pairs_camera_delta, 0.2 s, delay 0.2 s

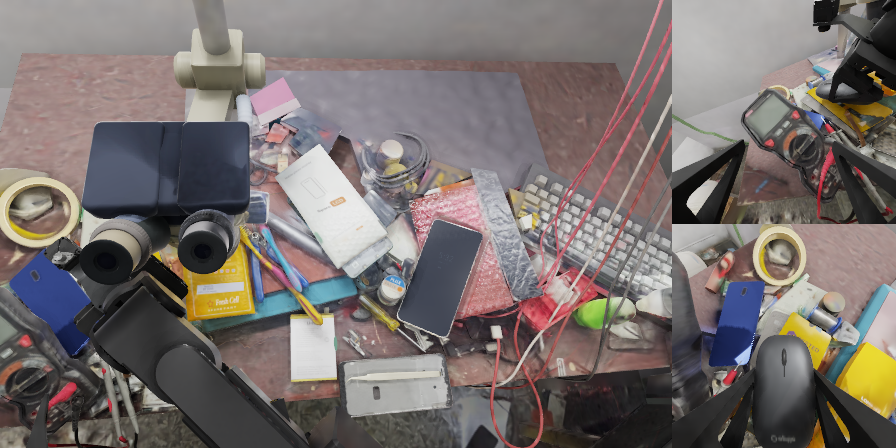R -270 87 537, -51 -7 86, 62 -72 31, 60. L -369 191 434, -13 -74 66, 90 19 38, 99. Camera 634, 11 -39 -91

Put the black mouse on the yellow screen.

R: position x=-10 y=+0 z=+16 rotation rx=-0.7 ry=+0.2 rz=-0.7 grip=-6
